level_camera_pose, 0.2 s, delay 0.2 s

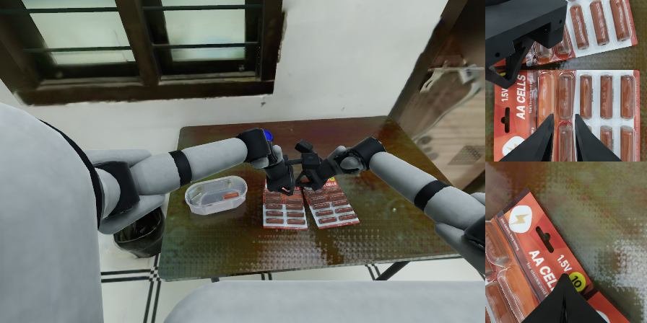R 174 598 484, -61 78 15, 56 30 77, 0. L 132 550 420, 46 89 -2, -4 0 -100, 18. Base. Camera 613, 0 72 70, 100 0 0
R544649371439578515556530577000 L533638355546589498496500400018 B500500500

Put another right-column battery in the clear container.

R544650370439578514557530577000 L532640355545589499497500400017
